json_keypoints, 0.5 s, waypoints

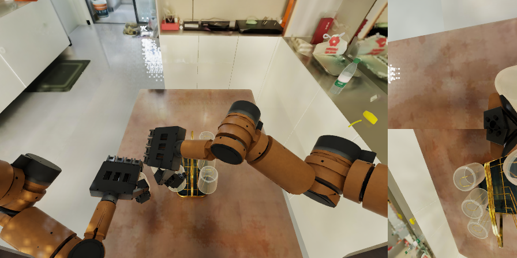R 442 52 205, 9 -53 -84, -87 -45 20, 106, tips -92 -60 160, -144 -171 148, -121 -194 146, -37 -90 42, -19 -109 36. L 411 213 106, -9 -5 -99, 81 58 -10, 46, tips -87 66 155, -121 143 143, -83 147 146, -37 90 42, -19 109 34. Base. Head 0 49. Camera 99 3 799, 67 -2 -74, -1 -100 2
{"right": {"points": [431.9, 116.1, 306.2, 496.9, 81.0, 192.6, 387.5, 23.8, 217.5], "thumb": [-92.3, -59.8, 159.8], "index": [-143.8, -171.2, 148.0], "middle": [-120.8, -193.9, 145.7], "ring": [-37.5, -90.5, 42.1], "little": [-18.6, -109.0, 35.8]}, "left": {"points": [422.1, 219.0, 225.0, 437.2, 232.3, 102.2, 384.3, 194.1, 109.1], "thumb": [-87.2, 65.6, 154.9], "index": [-120.7, 142.9, 143.0], "middle": [-83.3, 147.0, 146.1], "ring": [-37.0, 90.4, 42.1], "little": [-18.7, 109.1, 33.9]}, "base": [0.0, 0.0, 0.000], "head": [0.000, 0.849]}

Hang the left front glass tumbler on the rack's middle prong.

{"right": {"points": [445.4, 110.6, 427.9, 471.1, 129.4, 296.3, 371.5, 59.6, 326.6], "thumb": [-92.3, -59.9, 159.7], "middle": [-121.2, -194.4, 145.5], "ring": [-37.6, -90.6, 41.9], "little": [-18.8, -109.2, 35.6]}, "left": {"points": [422.1, 218.9, 225.0, 435.0, 230.8, 102.5, 386.5, 195.6, 108.8], "thumb": [-87.1, 65.6, 154.9], "middle": [-83.3, 147.0, 146.3], "ring": [-37.1, 90.5, 41.9], "little": [-18.6, 109.1, 34.1]}, "head": [0.000, 0.847]}
